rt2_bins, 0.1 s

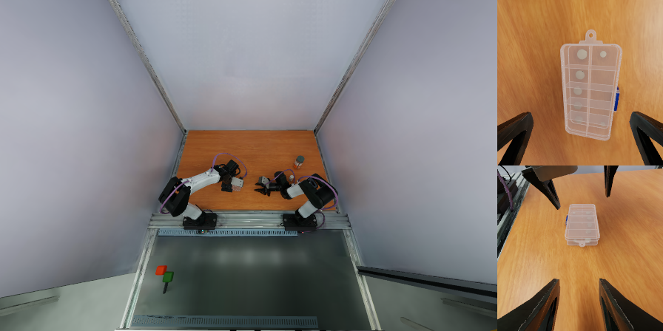R 200 -44 60, 15 90 -41, 99 -17 -1, 36. L 229 123 70, 21 -12 -97, -96 16 -23, 91. Camera -162 6 967, 50 0 -86, 0 -100 0

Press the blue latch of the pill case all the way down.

0 128 128 128 128 128 128 156 128 128 128 128 128 128 0
